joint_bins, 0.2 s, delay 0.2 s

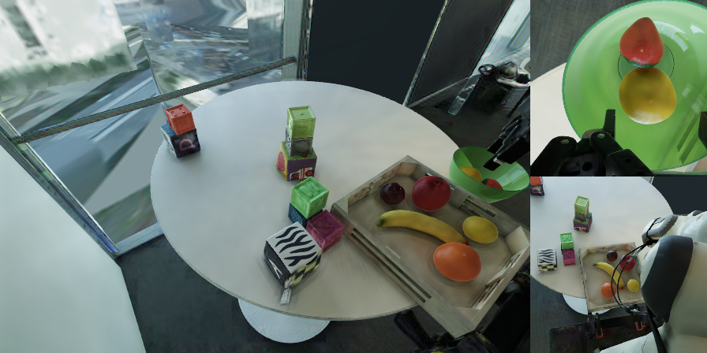R joints -2 2 -29 -148 15 154 -62, 401 -232 109, 12 4 -99, -33 94 0, 65. Camera 324 438 505, 58 -38 -72, -55 -83 -1

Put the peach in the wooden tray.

125 141 136 130 150 136 112 188
